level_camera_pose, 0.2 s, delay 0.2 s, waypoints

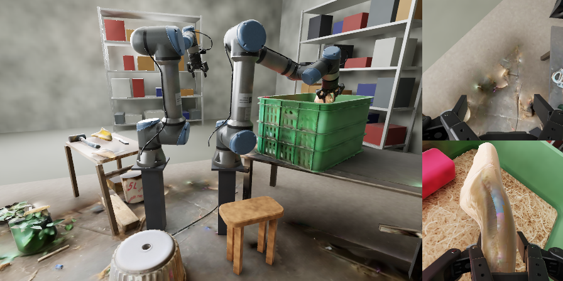R 663 130 1258, 35 75 56, 93 -26 -25, 45. L -77 7 1591, 20 92 35, 89 -2 -45, 87. Camera 861, 0 28 96, 100 0 0
R666532565535575556593474475045 L481502648520592535589498455087

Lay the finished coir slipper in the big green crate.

R666540565535576555593475475007
